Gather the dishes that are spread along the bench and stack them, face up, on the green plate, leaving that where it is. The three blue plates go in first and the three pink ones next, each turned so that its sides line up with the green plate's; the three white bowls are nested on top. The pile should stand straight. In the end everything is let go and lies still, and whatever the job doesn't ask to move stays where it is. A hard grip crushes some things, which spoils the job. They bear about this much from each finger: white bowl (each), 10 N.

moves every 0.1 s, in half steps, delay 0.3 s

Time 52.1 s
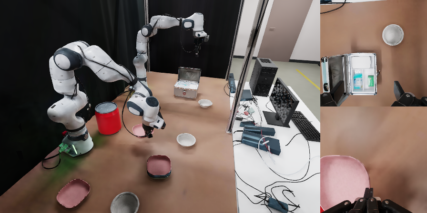C530 R475689468488593534532536412002e392552462 L587603653509600500463503407087e474551705

R542490378500522502498
R540490378500520502498
R539490382500518502498
R541490384500516502498
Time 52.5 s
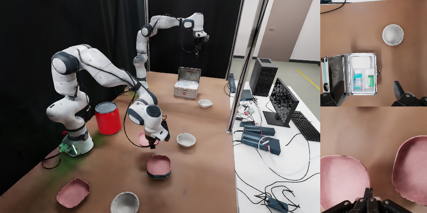C530 R483687442495593535516536408002e396555454 L587603653509600500463503407087e474551705

R533494399500512502498
R528498414502508502498
R520502437500506502498
R515502450
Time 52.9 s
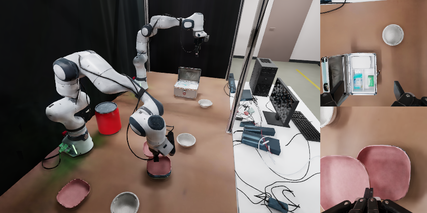C530 R491685418499593536504536407002e401560446 L587603653509600500463503407087e474551705

R508506473
R505510487
R501508496
R501502496
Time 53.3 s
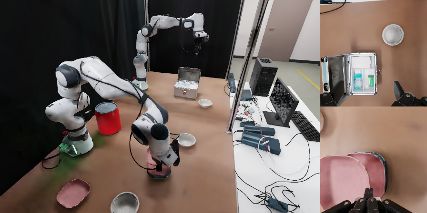C530 R494685408499593536501536407002e405564441 L587603653509600500463503407087e474551705

hold
hold
hold
hold
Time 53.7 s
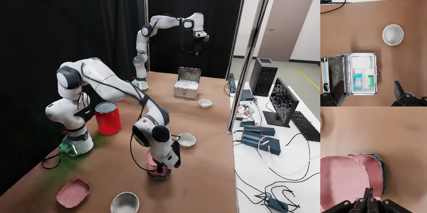C530 R495686408499593536501536407002e406565441 L587603653509600500463503407087e474551705

R497510497500502500499
R497520497
R499538496
R502550498502502500498
R502550498
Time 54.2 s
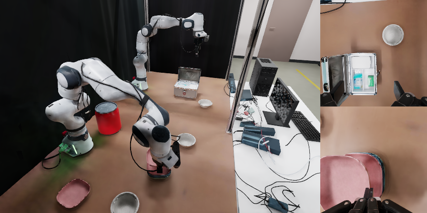C530 R494688407499593535500535407002e407566440 L587603653509600500463503407087e474551705

R505544497
R504530499
R504524501
R504516501
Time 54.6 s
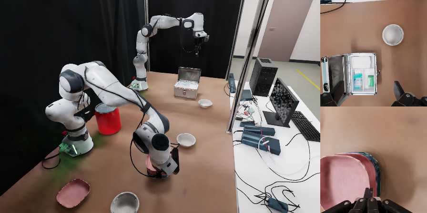C530 R493697407498593536499536407002e410569438 L587603653509600500463503407087e474551705

R502512500
R504506501
R502502500
hold
